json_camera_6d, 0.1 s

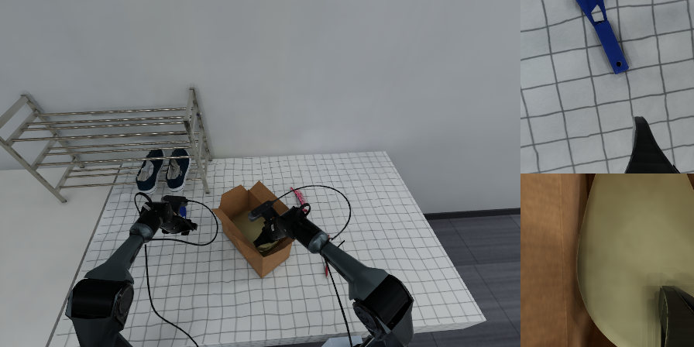R 23 202 838, -26 37 89, 79 -45 42, 0. L -279 200 899, 3 42 90, 100 7 -6, 40. Camera 926, 1 -67 -74
{"right": {"position": [0.023, 0.202, 0.838], "rotation": [-0.553, -0.814, 0.178, 0.792, -0.447, 0.416], "gripper": 0.000}, "left": {"position": [-0.279, 0.200, 0.899], "rotation": [0.091, -0.903, 0.421, 0.995, 0.070, -0.064], "gripper": 0.040}}

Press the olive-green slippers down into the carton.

{"right": {"position": [0.023, 0.208, 0.844], "rotation": [-0.553, -0.813, 0.183, 0.793, -0.446, 0.416], "gripper": 0.000}, "left": {"position": [-0.279, 0.200, 0.899], "rotation": [0.089, -0.903, 0.420, 0.996, 0.069, -0.063], "gripper": 0.040}}
